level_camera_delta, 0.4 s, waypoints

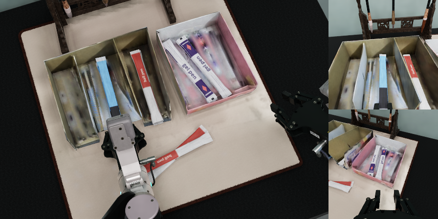R 230 878 317, -61 47 64, 72 -1 69, 28. L -96 968 297, -25 50 83, 96 0 28, 17. Camera 1000, 0 95 33, 100 0 0

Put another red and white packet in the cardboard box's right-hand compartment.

R500500500500500500501 L500503499499500500510
